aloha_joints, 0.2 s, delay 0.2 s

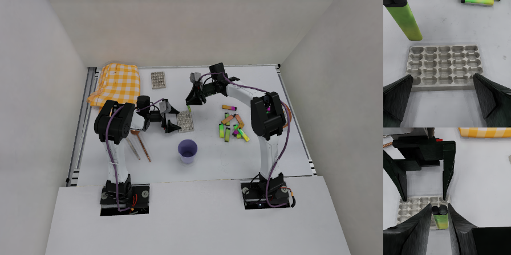R joints 22 125 96 -19 -66 -45, 412 24 119, -11 95 -30, 99 11 -3, 22. L joints -12 122 49 43 70 28, 364 74 27, 11 -98 -18, -99 -11 0, 90. Camera -153 38 917, 47 -3 -88, -4 -100 2
[-0.210, 2.121, 0.854, 0.755, 1.214, 0.496, 0.94, 0.392, 2.190, 1.674, -0.338, -1.150, -0.789, 0.23]

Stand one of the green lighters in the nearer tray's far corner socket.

[-0.212, 2.131, 0.845, 0.734, 1.198, 0.508, 0.93, 0.397, 2.193, 1.650, -0.301, -1.189, -0.789, 0.09]
